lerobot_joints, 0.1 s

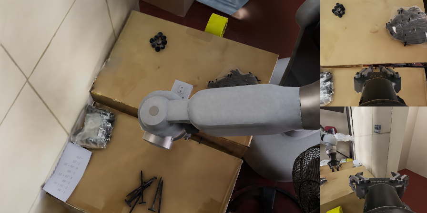R joints -105 57 70 134 42 -32 -22, 422 -329 197, 93 28 -25, 29 -96 1, 102. L joints 149 75 -78 -51 -43 -21 71, 566 72 13, -21 -21 -96, -69 72 -1, 21. Camera 744 373 961, -16 -37 -92, -92 40 0
{"right_j1.pos": -104.6, "right_j2.pos": 57.2, "right_j3.pos": 69.9, "right_j4.pos": 134.4, "right_j5.pos": 42.4, "right_j6.pos": -32.2, "right_j7.pos": -22.1, "right_grip.pos": 100, "left_j1.pos": 149.4, "left_j2.pos": 75.2, "left_j3.pos": -78.4, "left_j4.pos": -51.5, "left_j5.pos": -42.6, "left_j6.pos": -21.5, "left_j7.pos": 71.0, "left_grip.pos": 21}

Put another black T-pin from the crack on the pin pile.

{"right_j1.pos": -104.6, "right_j2.pos": 57.2, "right_j3.pos": 69.9, "right_j4.pos": 134.4, "right_j5.pos": 42.4, "right_j6.pos": -32.2, "right_j7.pos": -22.1, "right_grip.pos": 100, "left_j1.pos": 149.9, "left_j2.pos": 75.4, "left_j3.pos": -78.2, "left_j4.pos": -51.5, "left_j5.pos": -42.2, "left_j6.pos": -21.4, "left_j7.pos": 70.4, "left_grip.pos": 22}
